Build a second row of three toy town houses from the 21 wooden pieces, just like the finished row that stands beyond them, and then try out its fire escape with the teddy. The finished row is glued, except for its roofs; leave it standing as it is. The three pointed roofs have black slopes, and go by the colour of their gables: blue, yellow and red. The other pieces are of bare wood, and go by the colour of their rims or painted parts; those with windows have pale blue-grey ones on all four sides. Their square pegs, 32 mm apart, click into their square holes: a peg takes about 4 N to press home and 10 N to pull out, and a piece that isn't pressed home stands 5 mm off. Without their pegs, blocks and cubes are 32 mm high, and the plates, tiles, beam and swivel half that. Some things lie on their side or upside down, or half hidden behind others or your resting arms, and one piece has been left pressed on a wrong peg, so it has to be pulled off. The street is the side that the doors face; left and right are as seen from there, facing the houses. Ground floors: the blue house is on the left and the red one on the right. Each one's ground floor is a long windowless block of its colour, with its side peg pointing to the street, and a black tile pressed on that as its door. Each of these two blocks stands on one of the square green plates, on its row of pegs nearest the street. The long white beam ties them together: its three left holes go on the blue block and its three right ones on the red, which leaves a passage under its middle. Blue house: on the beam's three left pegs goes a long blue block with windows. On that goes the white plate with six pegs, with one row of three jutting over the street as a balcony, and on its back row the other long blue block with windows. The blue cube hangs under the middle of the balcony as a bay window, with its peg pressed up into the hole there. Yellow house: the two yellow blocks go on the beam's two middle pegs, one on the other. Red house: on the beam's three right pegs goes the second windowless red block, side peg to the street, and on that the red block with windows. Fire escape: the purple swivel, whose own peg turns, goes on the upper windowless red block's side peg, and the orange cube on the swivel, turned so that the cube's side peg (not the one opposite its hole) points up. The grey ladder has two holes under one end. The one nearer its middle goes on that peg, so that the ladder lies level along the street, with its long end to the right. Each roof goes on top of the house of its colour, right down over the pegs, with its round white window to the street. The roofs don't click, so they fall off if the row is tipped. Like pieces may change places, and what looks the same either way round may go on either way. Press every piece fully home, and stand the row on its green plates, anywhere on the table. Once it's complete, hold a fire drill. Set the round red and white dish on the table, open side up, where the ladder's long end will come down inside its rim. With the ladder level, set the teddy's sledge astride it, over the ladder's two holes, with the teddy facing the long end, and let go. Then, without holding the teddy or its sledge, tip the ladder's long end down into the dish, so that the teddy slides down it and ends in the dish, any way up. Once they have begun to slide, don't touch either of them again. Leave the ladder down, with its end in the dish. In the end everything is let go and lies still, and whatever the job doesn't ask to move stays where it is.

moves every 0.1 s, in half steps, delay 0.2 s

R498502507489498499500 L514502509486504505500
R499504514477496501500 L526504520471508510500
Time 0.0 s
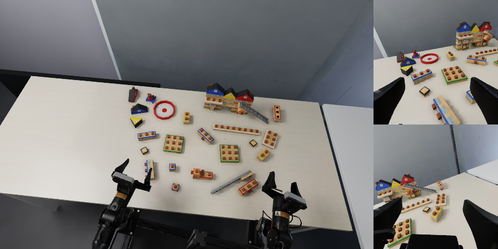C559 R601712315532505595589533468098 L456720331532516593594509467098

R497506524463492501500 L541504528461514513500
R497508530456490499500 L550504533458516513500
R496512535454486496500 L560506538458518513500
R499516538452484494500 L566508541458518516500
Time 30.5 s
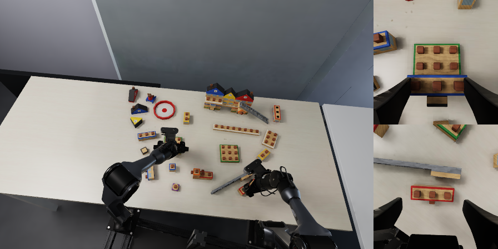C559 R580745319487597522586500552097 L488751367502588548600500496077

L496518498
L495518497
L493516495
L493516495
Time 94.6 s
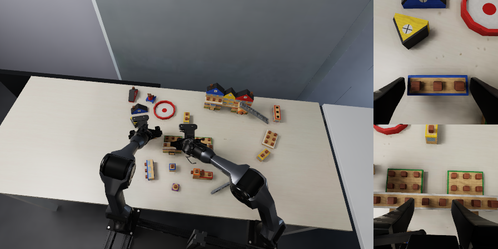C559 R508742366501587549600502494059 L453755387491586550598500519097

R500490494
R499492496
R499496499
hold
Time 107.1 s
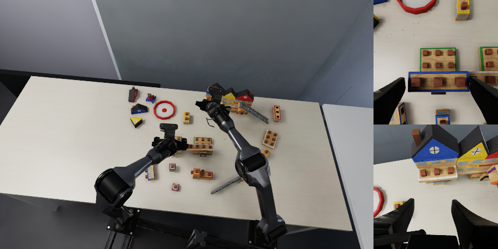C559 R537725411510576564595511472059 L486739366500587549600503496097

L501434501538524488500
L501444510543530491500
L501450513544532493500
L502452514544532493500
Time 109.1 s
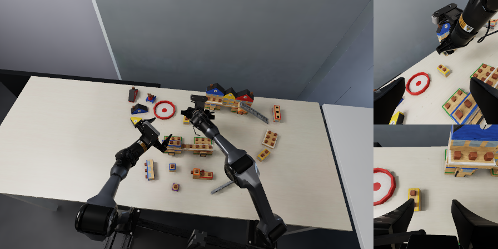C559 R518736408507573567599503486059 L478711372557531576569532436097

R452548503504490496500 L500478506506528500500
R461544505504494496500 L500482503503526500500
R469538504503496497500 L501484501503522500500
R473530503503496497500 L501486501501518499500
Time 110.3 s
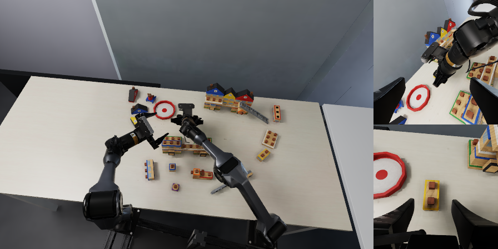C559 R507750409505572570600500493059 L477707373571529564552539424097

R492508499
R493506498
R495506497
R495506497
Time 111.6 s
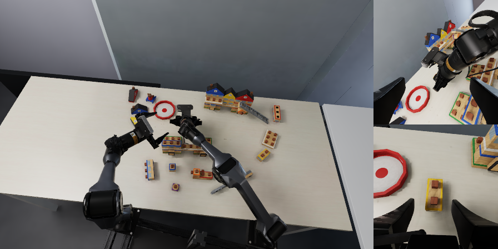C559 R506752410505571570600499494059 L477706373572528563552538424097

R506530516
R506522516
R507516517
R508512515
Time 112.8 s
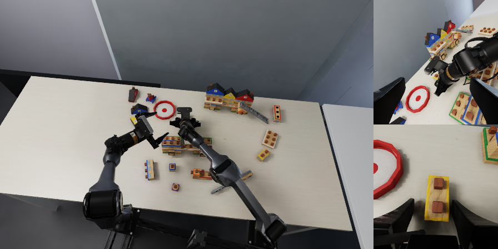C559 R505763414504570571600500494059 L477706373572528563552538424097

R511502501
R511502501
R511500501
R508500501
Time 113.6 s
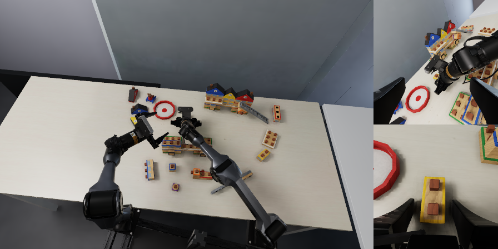C559 R507763414505571570600500493059 L477706373572528563552538424097

R499500499501500499462
R499498499501500499462
R497496500501500499475
R497494500503500500491
R506470500499494499491
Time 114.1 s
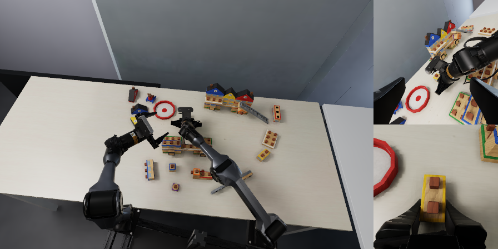C559 R507764414505571570600499493031 L477706373572528563552538424097

R513448502496490496491
R516438494489476491490
R521438481482468489490
R519450470478462487490
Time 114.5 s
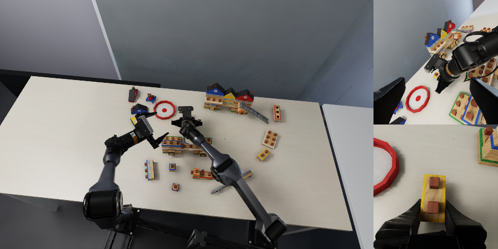C559 R508760413505573569600496497031 L477706373572528563552538424097

R515460465478460487490
R511468461479458489490
R510472457479456492490
R508472455482454495490
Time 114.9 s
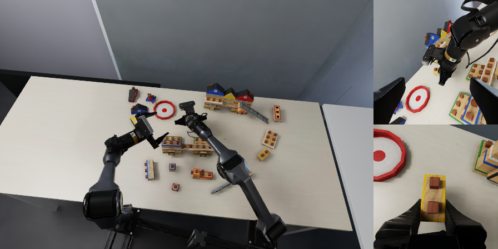C559 R511751408496581559597490521031 L477706373572528563552538424097

R507472457483454496490
R505472458486452499490
R504472456487452501490
R504474454490452504490
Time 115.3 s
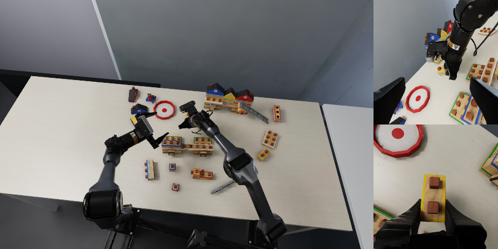C559 R512746401485587547588490546031 L477706373572528563552538424097

R503474452491452505490
R501474453495450507490
R500474455497450508490
R500476452498450510490
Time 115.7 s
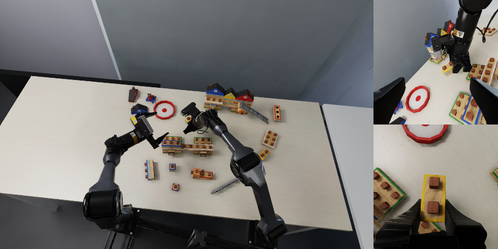C559 R513743394474589537575494566031 L477706373572528563552538424097

R500478452498452513490
R499478450500452516490
R497480449503454519490
R496480447506454522490
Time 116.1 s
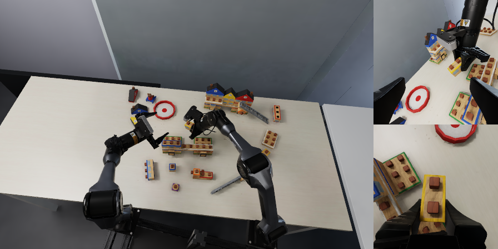C559 R514740385459588525551500586031 L477706373572528563552538424097

R495482449507454523490
R493484450510456523490
R493488447511458525490
R490498450510462526490
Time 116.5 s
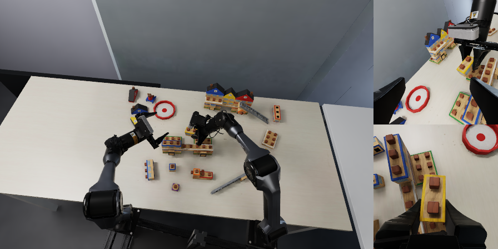C559 R514738378446583516531501595031 L477706373572528563552538424097

R488506457508468525490
R487508464507474520490
R489504475505484514490
R489504488501490510490
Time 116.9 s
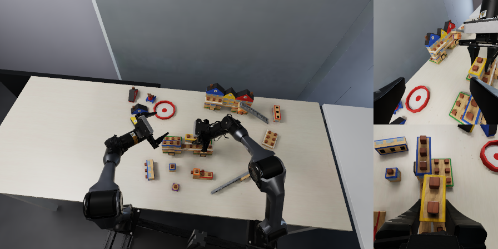C559 R513739369434574507509498600031 L477706373572528563552538424097

R490506495498496507490
R492510497497498505490
R490516498497498505490
R492522497496498504490
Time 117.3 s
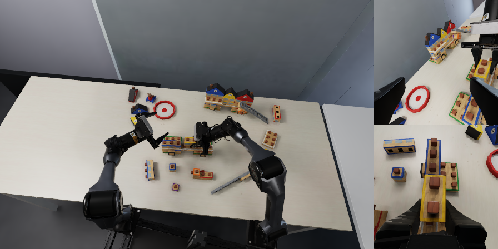C559 R512739367431573505504497600031 L477706373572528563552538424097

R490526495496498504490
R492522497
R492514497
R492510499
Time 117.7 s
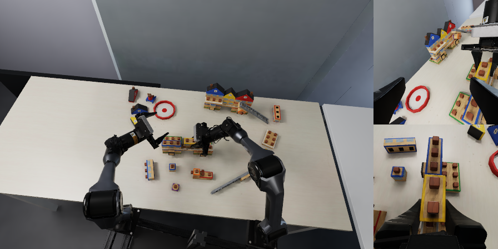C559 R511741367431572504503497600031 L477706373572528563552538424097

R492508499
R492508499
R492508499
R494506500
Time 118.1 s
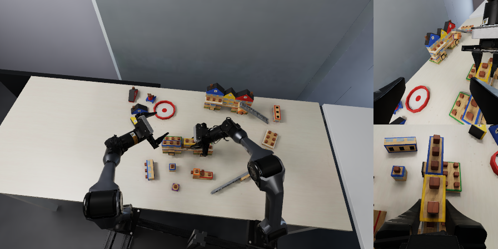C559 R511742367430572504503498600031 L477706373572528563552538424097

R497504500
hold
hold
hold
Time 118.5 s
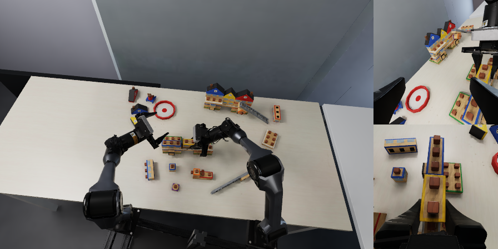C559 R510743367430571503503499600031 L477706373572528563552538424097

hold
R496502501
R492504499500502497490
R489506499
R489506499499502496490
R494510500
R499512501
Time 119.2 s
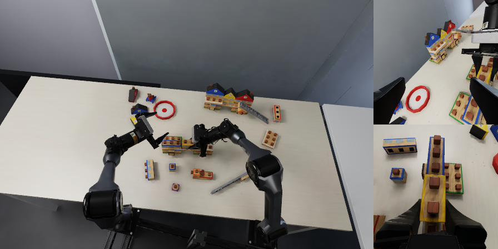C559 R509744366430571503503498600031 L477706373572528563552538424097

R501508504
R501506504
R503506503
R503504503
R503506503
R503506503
R501504501
R501504501
R501504501
R501504501
R501504501
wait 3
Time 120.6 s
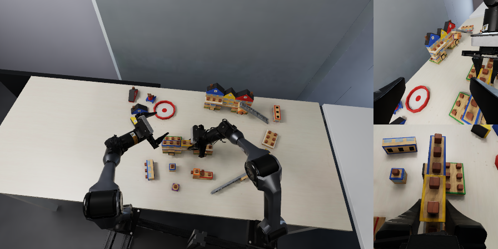C559 R508745366431572503503499600031 L477706373572528563552538424097

R503502503
R504502504
R504502504
R501496501
R501492501
R501492501
R503492500
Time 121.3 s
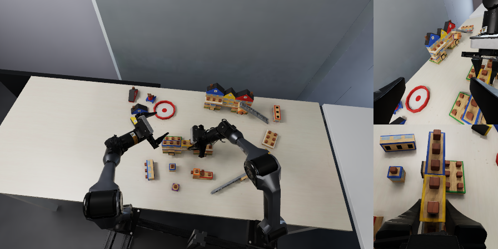C559 R508746367431573503504499600031 L477706373572528563552538424097

R501494501
R501494501
R503494503
R501494501
R501494501
R501494501
R501496501
R501496501
R501496501
R501496501
R501496501
R501496501
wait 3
R501502501
R500508500
R507536493498498494490
R515564487494498490490
R514566485494498490490
R521586476487496485490
R529610469483496481490
R536632460479494476490
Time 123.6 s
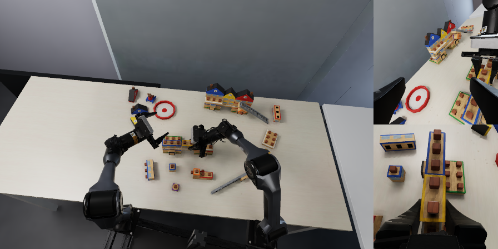C559 R509746367431573503503499600031 L477706373572528563552538424097

R544650450476492470490
R541638453479492473490
R540634454479494473490
R541628456480494475490
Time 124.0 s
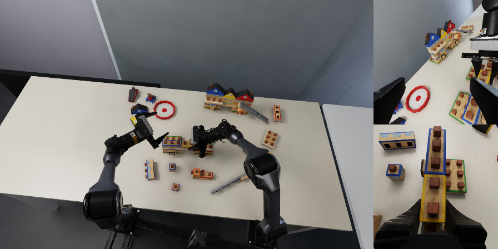C559 R509748367432573503503499600031 L477706373572528563552538424097

R540626454480492475490
R540626454480492475490
R540626454480492475490
R530600465484494479490
R521576476490496485490
R514556482492498488490
R508540488495500494490
R502518493497500497490
R494494500501502501490
R496498498
R497502497
R497504497
R497502497
R497502497
R497502497
R497502497
R497502497
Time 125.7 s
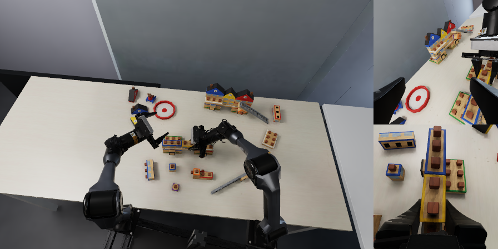C559 R509748367432573503503499600031 L477706373572528563552538424097

R496502498
R496502498
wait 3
R499502499500500500526
R499502499500500500526
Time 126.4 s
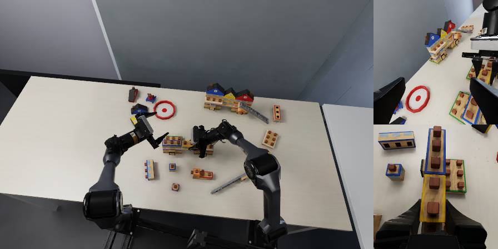C559 R509748367432573503504499600031 L477706373572528563552538424097

R506484498499498501517
R513466494
R526438493
R537416494
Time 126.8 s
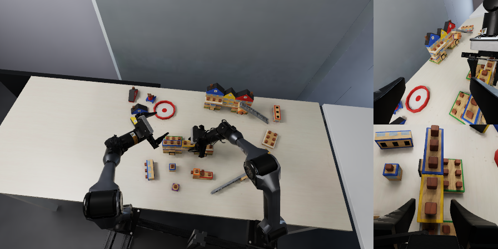C559 R509747368432573505505498600056 L477706373572528563552538424097

R541416477498500491500
R538422458497502481500
R528454438493504468500
R520482423488502462500
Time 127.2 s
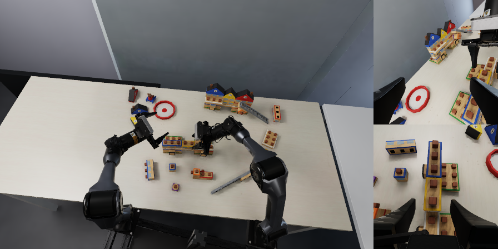C559 R513736366433574506506497600056 L477706373572528563552538424097

R513508419486502457500
R512518420484502455500
R512524423489504454500
R513528427491504454500
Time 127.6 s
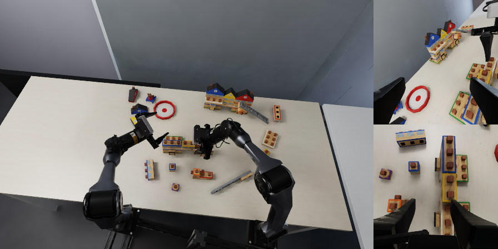C559 R515731356449586504507499600056 L477706373572528563552538424097

R513534430496504453500
R513536433496504453500
R513526454496502466500
R514526464498502470500
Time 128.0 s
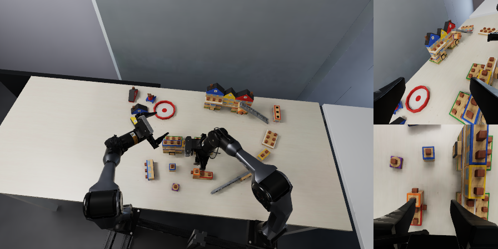C559 R515737343474596503509500600056 L477706373572528563552538424097

R513530470497500473500
R513536470497502473500
R515536471497500473500
R515528481497500481500
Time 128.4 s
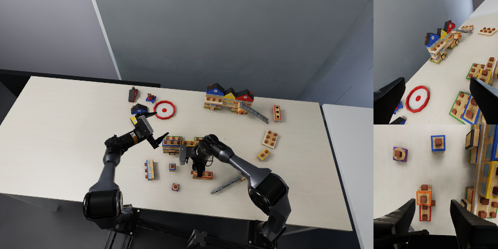C559 R515739339484599504509498600056 L477706373572528563552538424097

R515526487497500484500
R515526492494502487500
R512528492494502487500
R512528492494500487500
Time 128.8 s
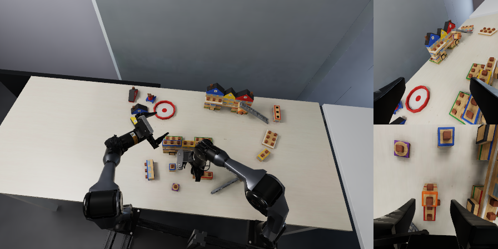C559 R515742336492600504508497600056 L477706373572528563552538424097

R512526492495500488500
R512524492497500487500
R512518495496500490500
R512514495496500490500
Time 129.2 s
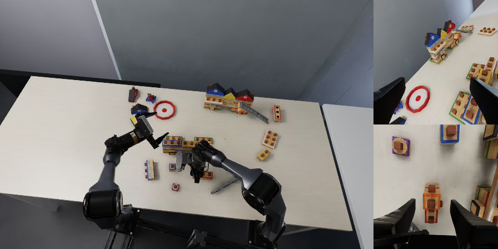C559 R515745335495600503509498600056 L477706373572528563552538424097

R513510497496500493500
R511508498496500493500
R511506498496500493500
R511506498496500493500
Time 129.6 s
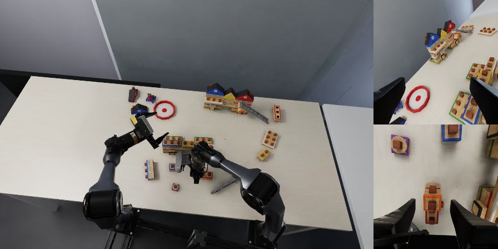C559 R516746335497600503509498600056 L477706373572528563552538424097

R509504498
R504502502
hold
hold
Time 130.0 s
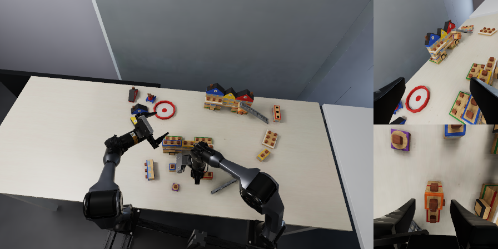C559 R517747334500600501508499600056 L477706373572528563552538424097

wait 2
R503512500
R503522500500498500500
R503528500
R503528500
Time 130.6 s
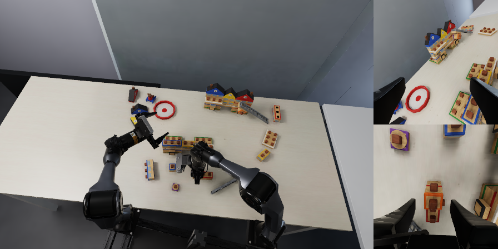C559 R517748334501600500508500600056 L477706373572528563552538424097

R501526501
R500524503
R500524503
R499524501
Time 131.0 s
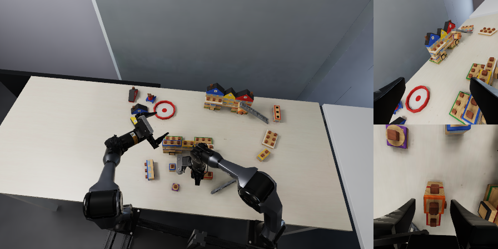C559 R518751334501600500509500600056 L477706373572528563552538424097

R500518500
R500512500
R499508501
R499506501
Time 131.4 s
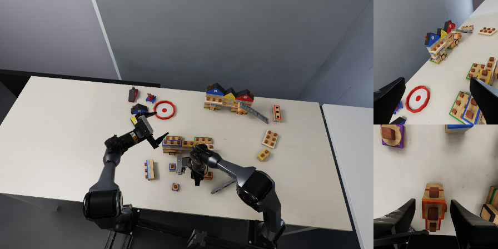C559 R518754334501600500509500600056 L477706373572528563552538424097

R499506501
R500506500
hold
hold
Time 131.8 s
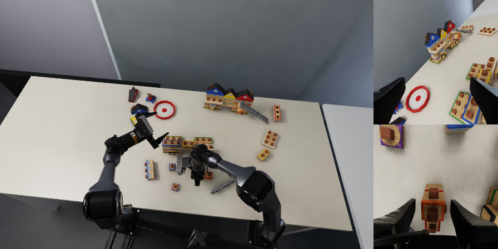C559 R518755334501600500508500600056 L477706373572528563552538424097

hold
hold
R500498500500498500466
R500498500500498500466
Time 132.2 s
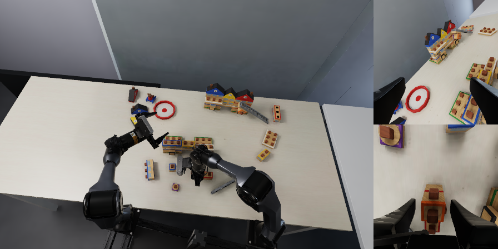C559 R518755334501600501508499600056 L477706373572528563552538424097

R500498500500500500479
R500498500500500500491
R500470500504500504491
R501442501508500509491
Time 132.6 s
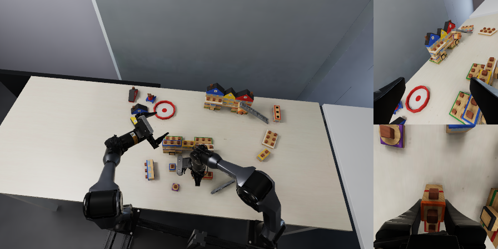C559 R518755334501600501507499600031 L477706373572528563552538424097

R505416503516498515490
R509402508521496521490
R512412508520496520490
R513420512521494521490 L516508475501508501500
R513424512523494523490 L530518449503514503500
